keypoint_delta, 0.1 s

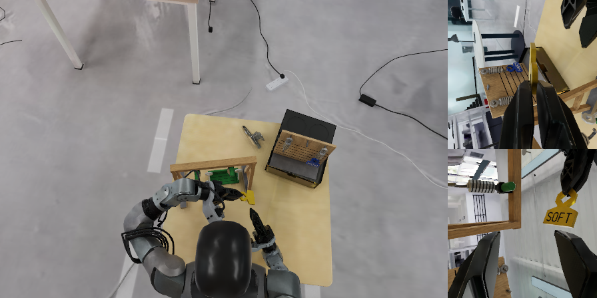R 114 911 189, -43 -49 76, 6 -86 -51, 44. L 61 817 222, 88 48 3, -47 87 -12, 5. Camera 1073, 2 91 42, 100 -2 0

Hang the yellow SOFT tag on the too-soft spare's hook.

R494499498500492497502500502 L498524500516472499507480504
